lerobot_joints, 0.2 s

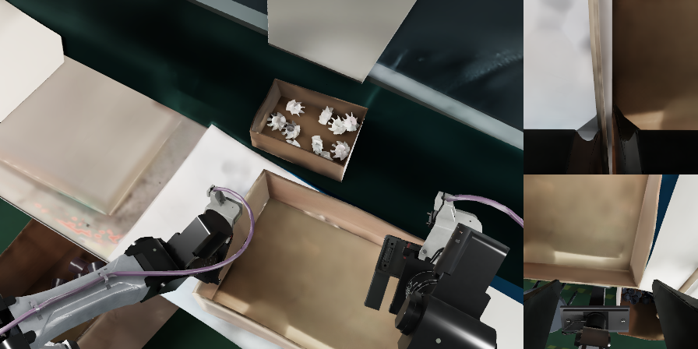R joints -10 84 111 -87 -5 -9, 276 -271 325, 51 -1 -86, 0 -100 1, 87. L joints -33 85 51 -24 -5 -24, 286 49 78, 50 -21 -84, -16 -98 15, 6. Camera 68 -115 1050, 40 14 -91, 33 -94 0
{"right_j1.pos": -10.3, "right_j2.pos": 84.5, "right_j3.pos": 111.1, "right_j4.pos": -86.5, "right_j5.pos": -4.9, "right_j6.pos": -9.3, "right_grip.pos": 100, "left_j1.pos": -32.5, "left_j2.pos": 85.5, "left_j3.pos": 51.2, "left_j4.pos": -23.6, "left_j5.pos": -5.5, "left_j6.pos": -24.3, "left_grip.pos": 7}

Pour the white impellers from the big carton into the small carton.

{"right_j1.pos": -10.3, "right_j2.pos": 84.5, "right_j3.pos": 111.1, "right_j4.pos": -86.5, "right_j5.pos": -4.9, "right_j6.pos": -9.3, "right_grip.pos": 100, "left_j1.pos": -32.0, "left_j2.pos": 86.5, "left_j3.pos": 50.1, "left_j4.pos": -23.1, "left_j5.pos": -4.8, "left_j6.pos": -25.9, "left_grip.pos": 47}
